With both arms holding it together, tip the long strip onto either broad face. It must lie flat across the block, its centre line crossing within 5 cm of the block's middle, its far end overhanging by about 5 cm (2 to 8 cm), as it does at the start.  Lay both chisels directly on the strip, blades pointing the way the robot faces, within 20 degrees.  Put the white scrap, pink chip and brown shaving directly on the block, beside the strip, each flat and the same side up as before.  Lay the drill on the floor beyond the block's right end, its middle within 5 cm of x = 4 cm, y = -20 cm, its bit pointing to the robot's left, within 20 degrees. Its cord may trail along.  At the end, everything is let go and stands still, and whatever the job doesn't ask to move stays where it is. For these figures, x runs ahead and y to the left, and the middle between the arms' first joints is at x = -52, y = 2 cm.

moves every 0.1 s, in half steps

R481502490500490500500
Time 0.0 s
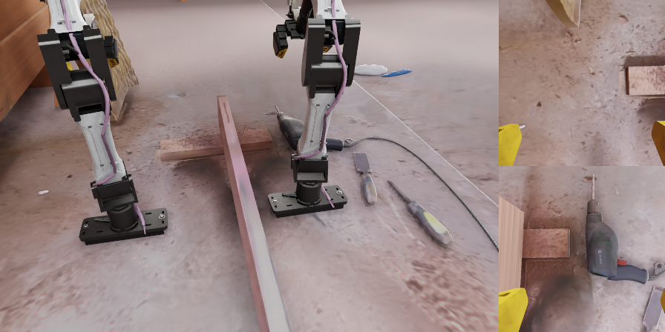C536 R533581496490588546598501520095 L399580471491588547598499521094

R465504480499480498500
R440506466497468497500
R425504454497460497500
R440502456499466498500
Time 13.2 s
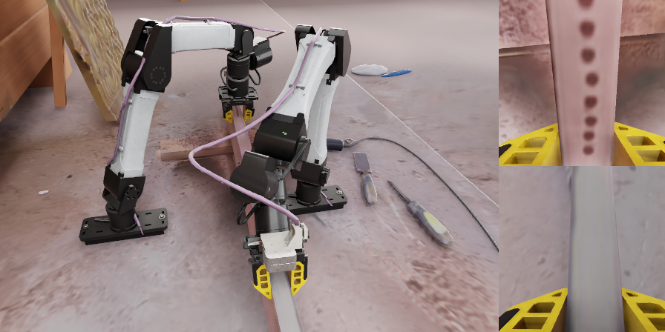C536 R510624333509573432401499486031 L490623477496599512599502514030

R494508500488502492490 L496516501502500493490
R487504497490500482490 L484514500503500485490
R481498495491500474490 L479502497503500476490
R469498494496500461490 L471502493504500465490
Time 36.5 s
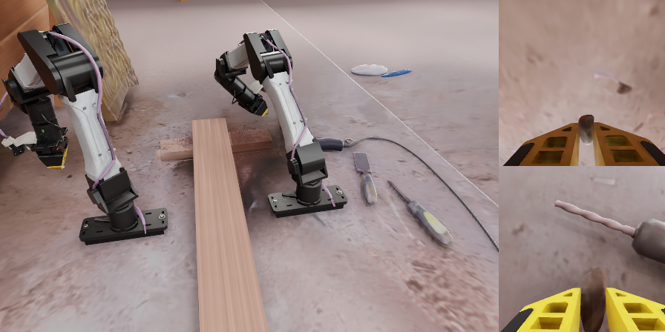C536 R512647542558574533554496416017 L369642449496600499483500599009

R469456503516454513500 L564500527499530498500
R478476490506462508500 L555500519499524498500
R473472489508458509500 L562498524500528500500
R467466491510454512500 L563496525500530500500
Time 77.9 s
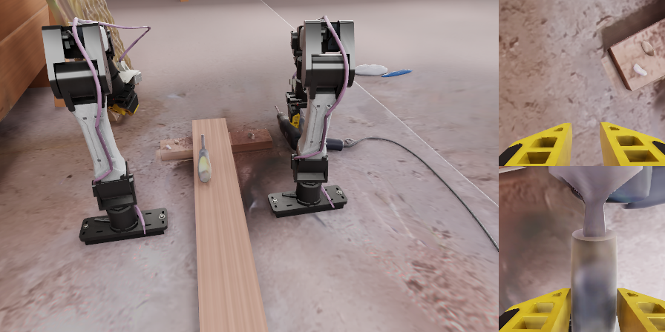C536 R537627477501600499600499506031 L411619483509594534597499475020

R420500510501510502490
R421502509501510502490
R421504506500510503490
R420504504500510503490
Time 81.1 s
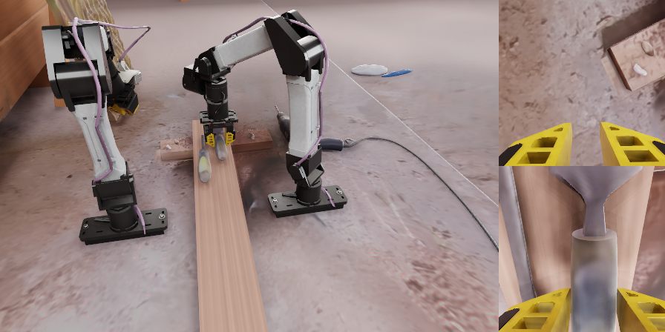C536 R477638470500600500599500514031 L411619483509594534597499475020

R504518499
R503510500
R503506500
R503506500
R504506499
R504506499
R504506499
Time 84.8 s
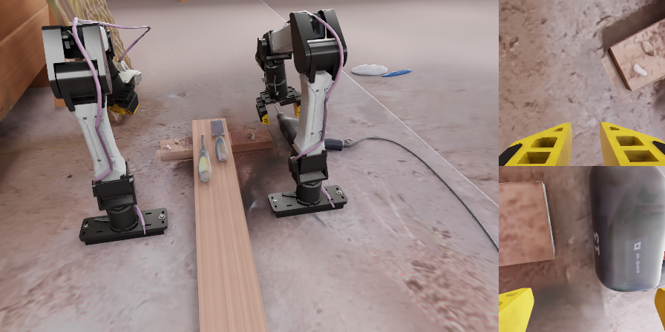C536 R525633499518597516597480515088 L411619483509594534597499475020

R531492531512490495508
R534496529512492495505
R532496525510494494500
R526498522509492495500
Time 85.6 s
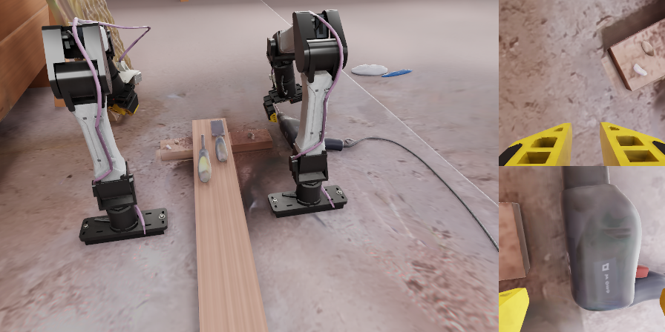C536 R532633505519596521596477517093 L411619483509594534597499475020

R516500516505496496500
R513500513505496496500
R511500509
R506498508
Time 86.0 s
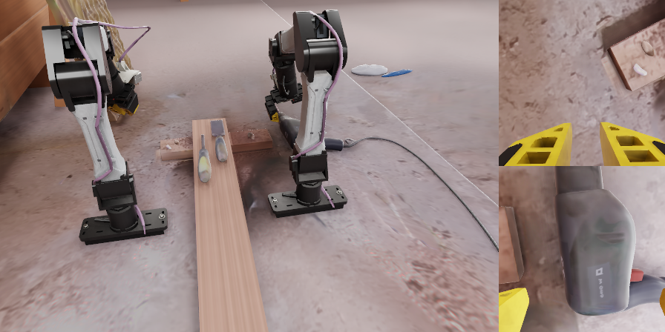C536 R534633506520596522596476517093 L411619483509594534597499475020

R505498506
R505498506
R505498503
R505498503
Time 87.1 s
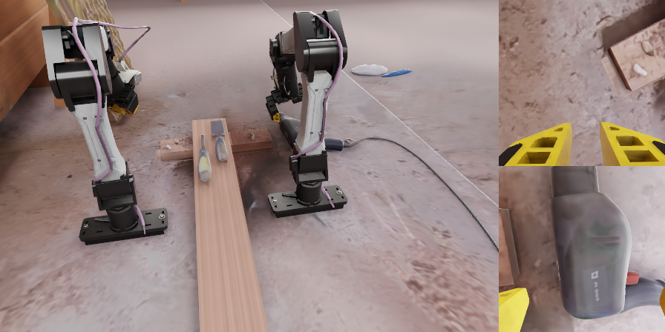C536 R535634506521595522595475518093 L411619483509594534597499475020

R516534491469506494500
R522542492460508492500
R522548492469506494500
R521546490482504497500
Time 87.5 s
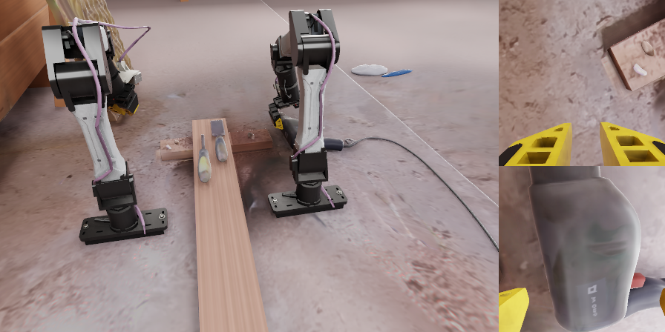C536 R538641506524597507595475519093 L411619483509594534597499475020

R517540489490502498500
R509530492
R506530498
R504530499
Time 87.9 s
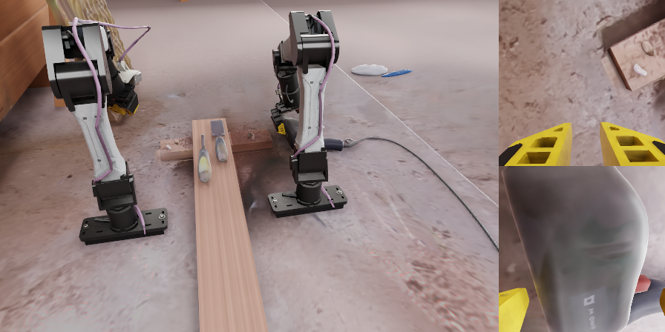C536 R539645505525597505595475519093 L411619483509594534597499475020

R506532498
R507532496
R506528498
R506526498
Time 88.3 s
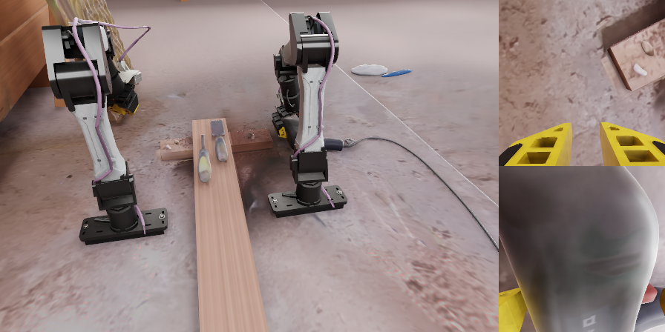C536 R540648506525597505595475519093 L411619483509594534597499475020

R506526498
R505524496
R502518496
R500514494
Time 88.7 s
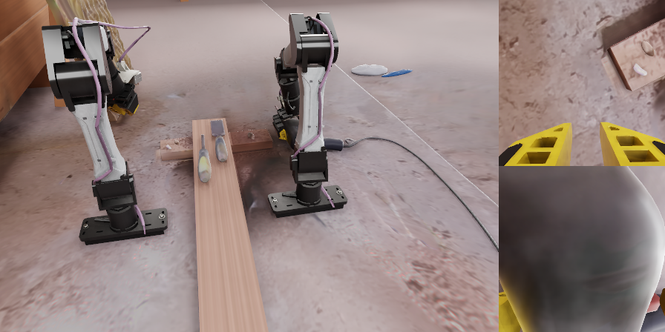C536 R541650506525597505595475519093 L411619483509594534597499475020

R500510494
R501510492
R501510492
R501508492
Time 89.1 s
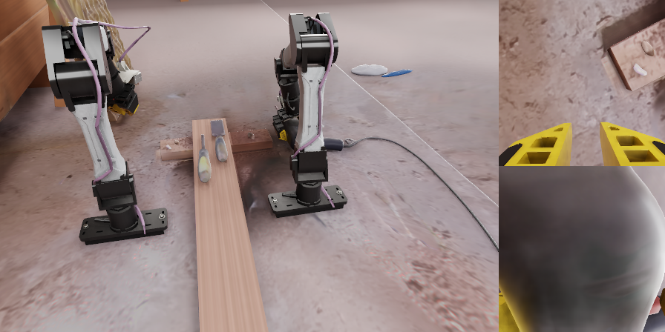C536 R541651506525597505595475519093 L411619483509594534597499475020

R500506494
R499504496
R500502497
hold
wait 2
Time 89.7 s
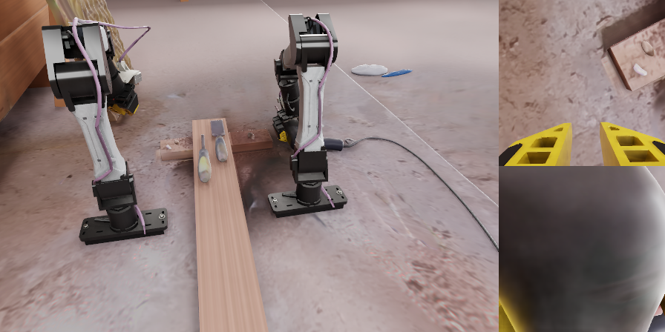C536 R541652506525597504595475519093 L411619483509594534597499475020

R500500500500500500460
R500500500500500500460
R503498500500500500460
R503498500500500500460
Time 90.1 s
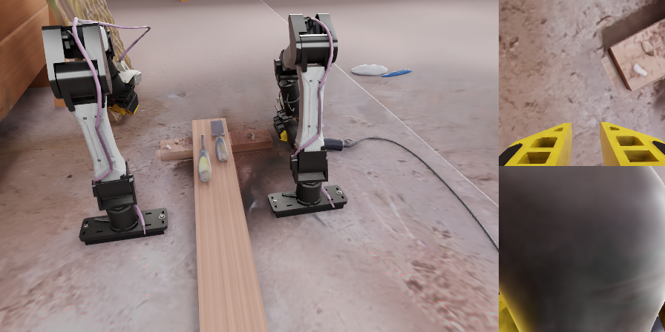C536 R541652505524597504595475519086 L411619483509594534597499475020

R503498500500500500460
R506488500
R510478502
R514460504
R518444506
R516422516
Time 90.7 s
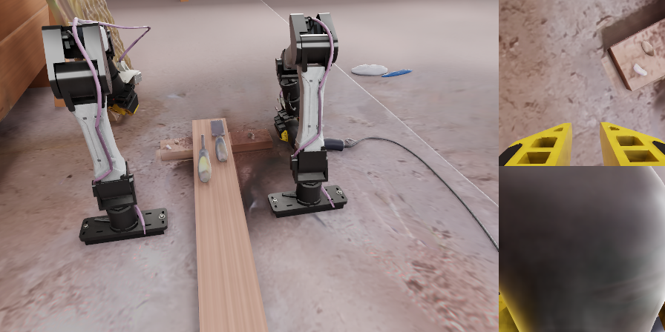C536 R541651504523597501595478521086 L411619483509594534597499475020

R510402531
R507406539510500494490
R502418546519500495490
R502434537519500495490
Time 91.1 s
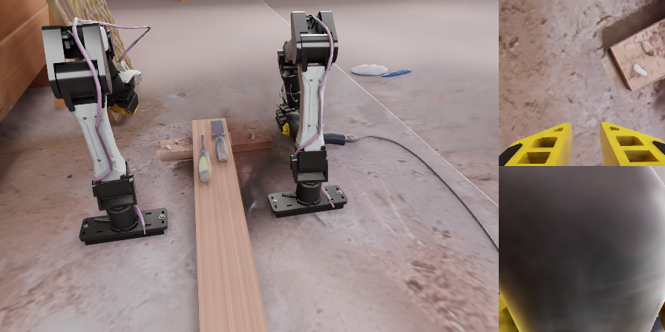C536 R542646506522598497596479520086 L411619483509594534597499475020

R503442526516500494490
R503442526516500494490
R503442529518500493490
R504444530518500493490
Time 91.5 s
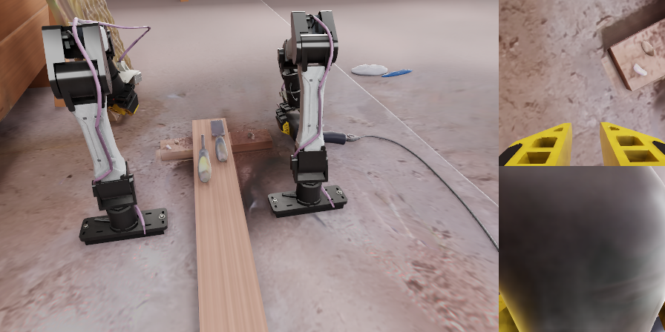C536 R542645506522598496596479521086 L411619483509594534597499475020

R508452528518500493490
R507462520515500493490
R506472510510500494490
R505486506506500495490
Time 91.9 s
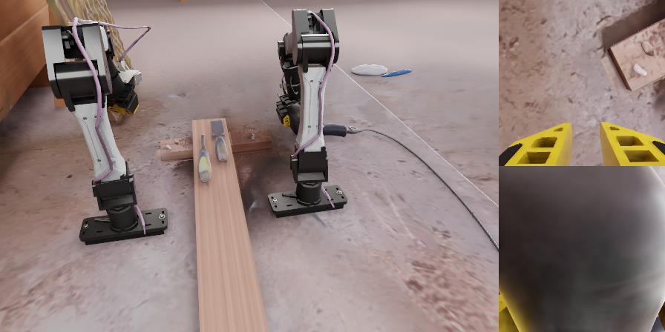C536 R543640508524597502595476520086 L411619483509594534597499475020

R504496505
R501502504
R501502507
R500502506
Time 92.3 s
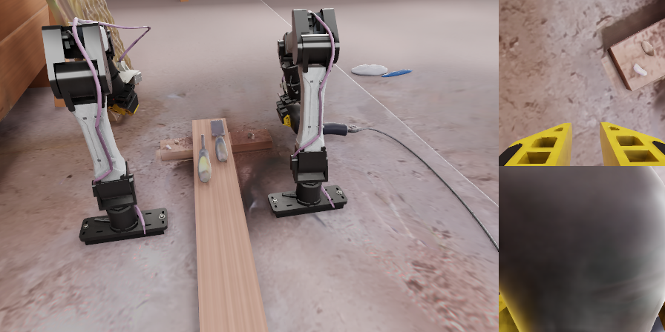C536 R543639508525597502595475520086 L411619483509594534597499475020

R500502506
R500502503
R494502515501490502490
R489500525502480499490
R481498542502466499490
R474498559503454497490
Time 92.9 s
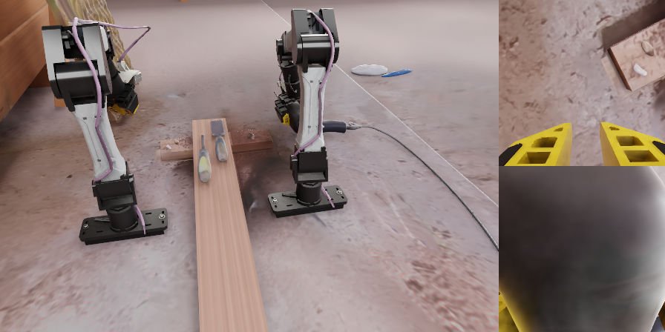C536 R541638510525597506593475526086 L411619483509594534597499475020

R470502570503446497490
R470510573500442497490
R471516574499438496490
R469514575500438497490
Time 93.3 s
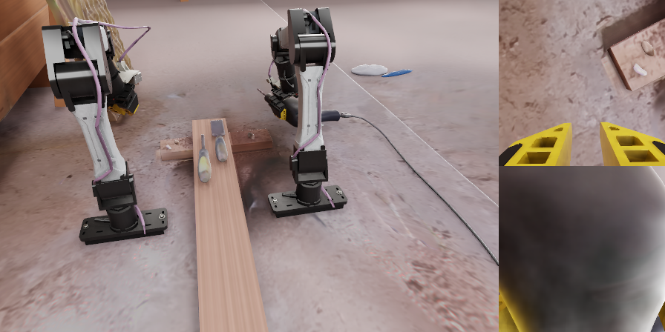C536 R537636518524596512584473548086 L411619483509594534597499475020

R466512581503436497490
R463506586507436499490
R459506592508434501490
R456504594510434502490
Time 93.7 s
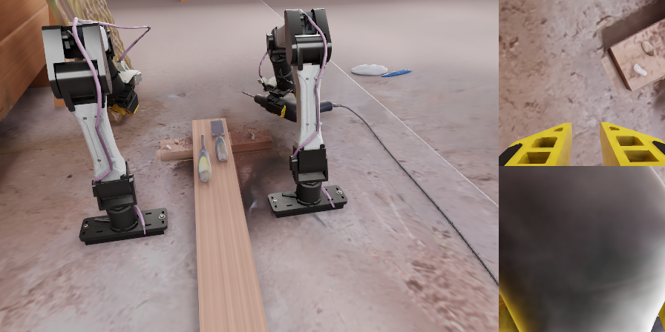C536 R534636526523596516567472569086 L411619483509594534597499475020

R455506595511434504490
R450504596511432507490
R447504599511432507490
R444502602512432508490
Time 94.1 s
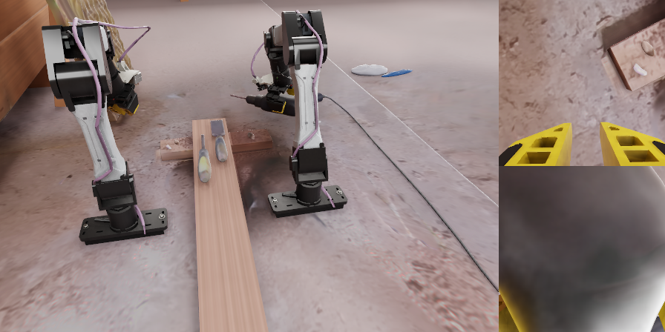C536 R531636535520596521546472584086 L411619483509594534597499475020

R443500600513432510490
R440498597513430510490
R439496598515430511490
R437494600515430511490
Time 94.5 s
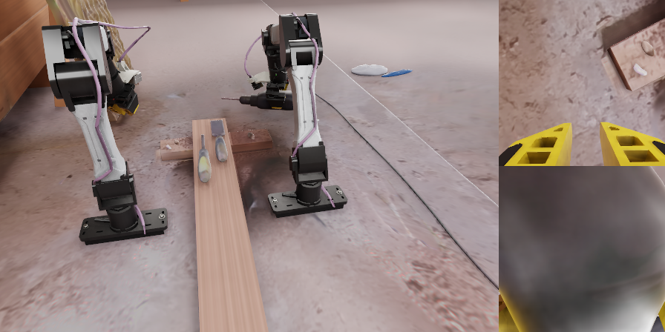C536 R527636544515596525521472594086 L411619483509594534597499475020

R435492599516430513490
R433492598514428514490
R434496592514428514490
R433498588516428516490
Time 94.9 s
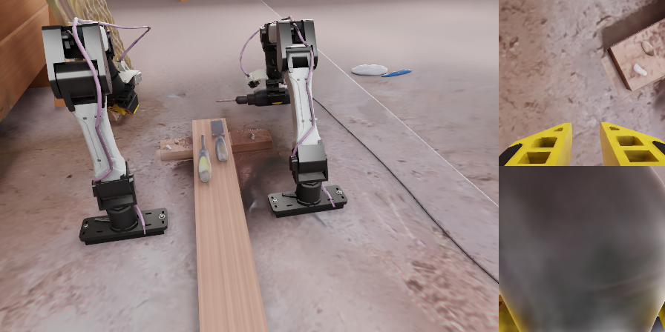C536 R523637554509596527495473596086 L411619483509594534597499475020

R440512574511442517490
R443522563507454518490
R449534551505468519490
R454540541504476520490
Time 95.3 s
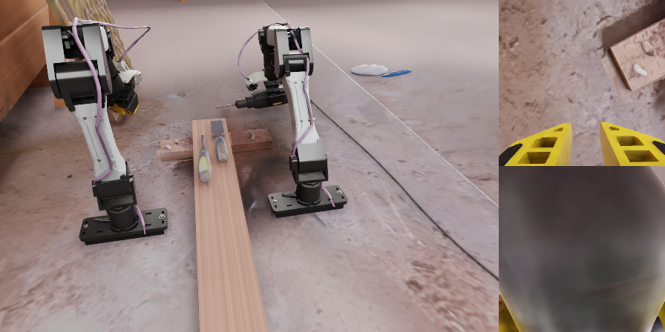C536 R522641558507597525480477595086 L411619483509594534597499475020

R456542534504482520490
R456536534504484520490
R455528540508486522490
R455514540511486522490
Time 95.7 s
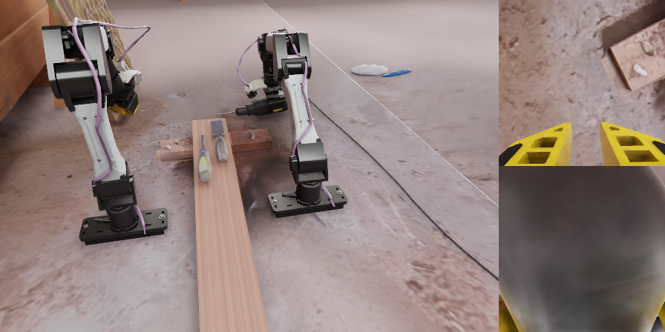C536 R521648558507598519479483596086 L411619483509594534597499475020

R457510539512486524490
R458510538512486524490
R457512539511486522490
R457518539511486522490
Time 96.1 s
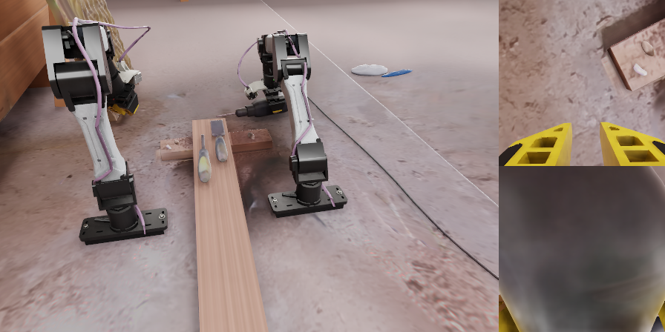C536 R521649558507598519478483596086 L411619483509594534597499475020

R458522538509486524490
R459522535508486522490
R459514535509488524490
R457514533509488524490
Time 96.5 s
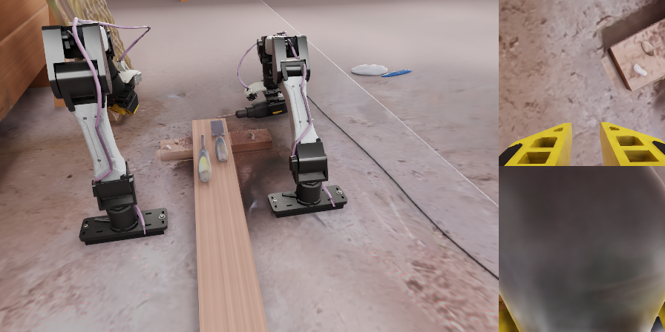C536 R521650558507598518478484596086 L411619483509594534597499475020

R459514532511488522490
R459514532511488522490
R459514532511488522490
R459514532511488522490
R459514532511488522490
R460514531511490522490
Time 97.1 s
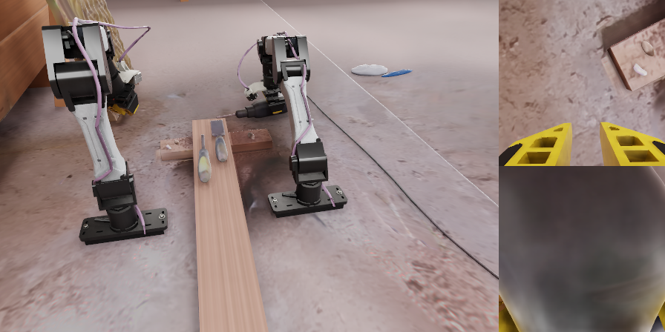C536 R521651559506598519476483596086 L411619483509594534597499475020

R461512528508492522490
R464512525508494519490
R467510517505494519490
R472510508502496514490
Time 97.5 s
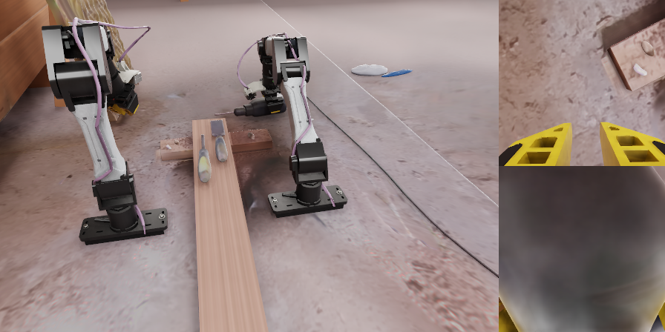C536 R519651562501597523475479594086 L411619483509594534597499475020

R478508502499496511490
R483508499499498508490
R486506496498498507490
R486508496498498507490
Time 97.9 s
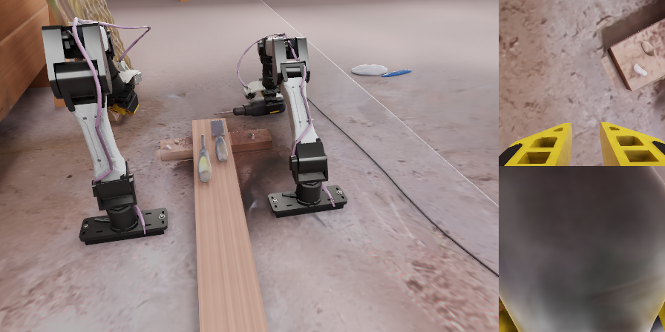C536 R518651563499597523475477594086 L411619483509594534597499475020

R486506496498498507490
R496512483497498505490
R504518468497498505490
R503520469497498505514
R502518472494498502509
R502518472492500499509
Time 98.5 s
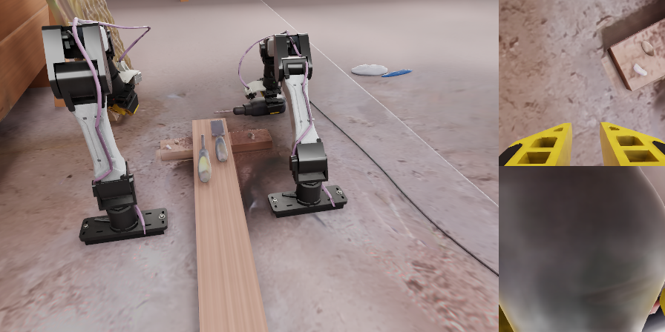C536 R518651564495596528474472592094 L411619483509594534597499475020

R506522464487502497500
R509522464487504497500
R509522464485504497500
R509506461485504497500
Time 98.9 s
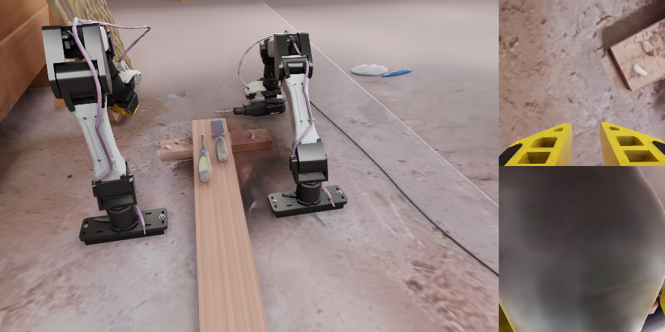C536 R517651564495595529474470592094 L411619483509594534597499475020

R511488457483504496500
R511464451483504496500
R515438446483504496500
R519420439484506493500
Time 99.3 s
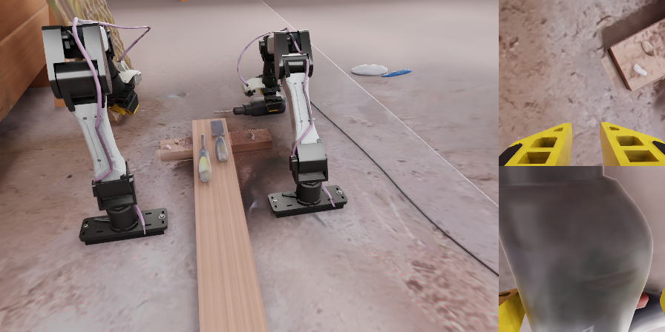C536 R516646562492595530473469591094 L411619483509594534597499475020

R526412434484506493500
R534412416481516493500
R541422393472526495500
R545434376466534497500
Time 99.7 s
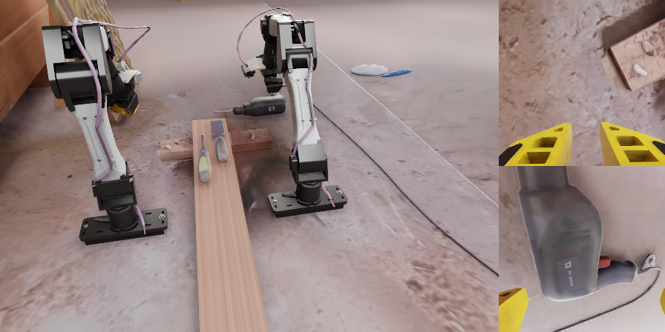C536 R516626559491592537477462590094 L411619483509594534597499475020

R549446365462538498500
R550454361459540498500
R552456363459540498500
R545486386461532497500
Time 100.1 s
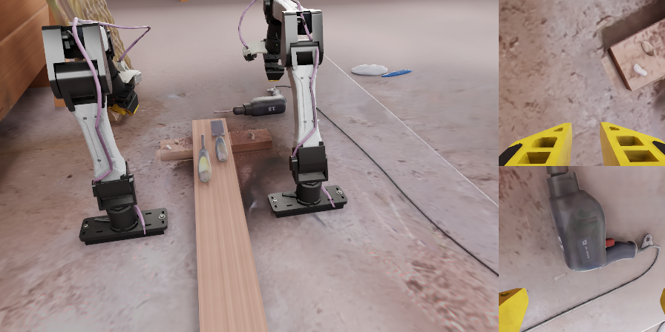C536 R517610548490592537491462592094 L411619483509594534597499475020

R541514408462524492500
R539540428461518491500
R537554438461514488500
R538552442464514488500
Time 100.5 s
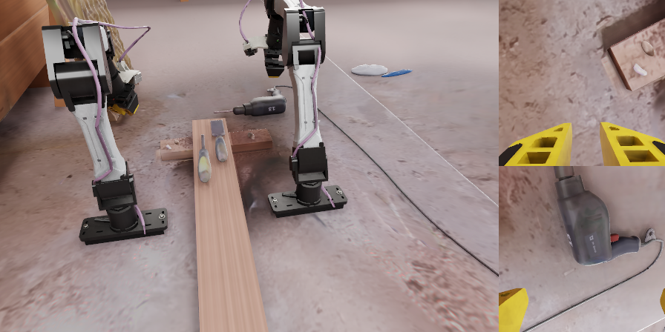C536 R517607545490593536495463593094 L411619483509594534597499475020

R537550445464512488500
R536546449467510489500
R531534459473508489500
R521530466478504492500
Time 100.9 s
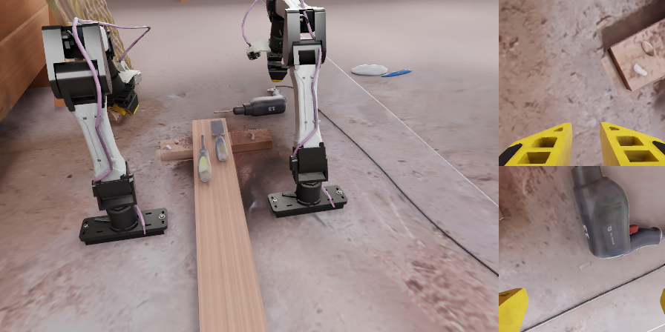C536 R521611541494596528498472596094 L411619483509594534597499475020

R509524474482502494500
R505514481489500496500
R501506489
R499500496
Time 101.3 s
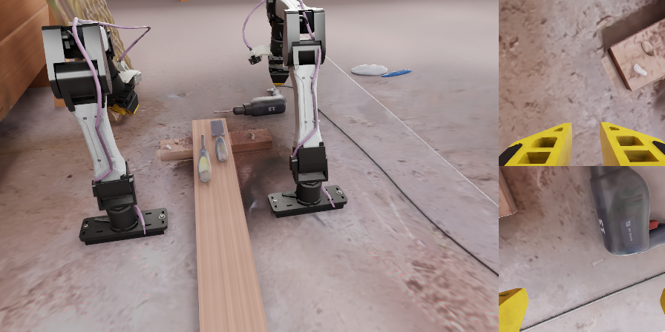C536 R522613538497597522499478597094 L411619483509594534597499475020

hold
R496498501
R497498503
R497498503
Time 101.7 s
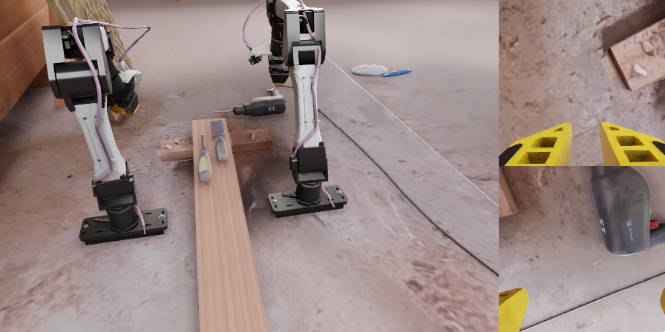C536 R522613538497598522499478598094 L411619483509594534597499475020

R497498503
hold
hold
hold
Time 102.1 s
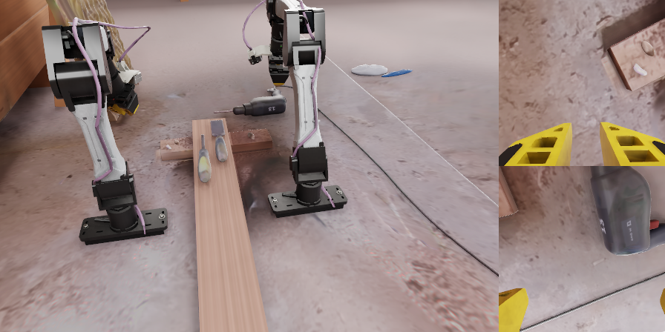C536 R522613538497598522499478598094 L411619483509594534597499475020

hold
hold
hold
hold
